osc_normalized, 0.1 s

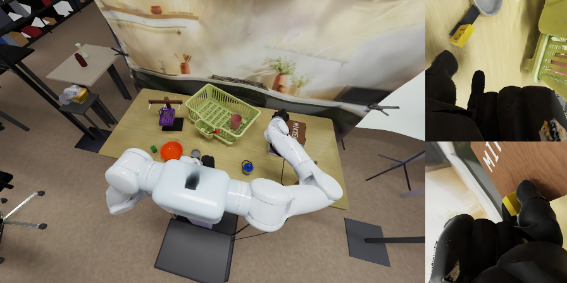R 573 -354 218, 23 -27 -93, -96 7 -25, 14, tips 19 -128 204, 13 -159 187, -4 -126 111, 10 -126 101, 20 -115 89. L 250 55 85, 9 30 -95, 62 -76 -18, 33, tips 6 135 199, 15 173 190, -1 135 104, 16 126 89, 28 121 85. Camera -138 -92 1042, 50 12 -86, 24 -97 0

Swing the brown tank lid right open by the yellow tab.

[0.001, 0.002, 0.000, 0.000, 0.000, 0.000, 1.00, 0.000, 0.000, 0.000, 0.000, 0.000, 0.000, 0.000, 0.000, 0.000, 0.000, 0.000, 0.000, 0.000, 0.000, 0.000, 0.000, 0.000, 0.000, 0.000, 0.000, 0.000, 0.32, 0.000, 0.000, 0.000, 0.000, 0.000, 0.000, 0.000, 0.000, 0.000, 0.000, 0.000, 0.000, 0.000, 0.000, 0.000]
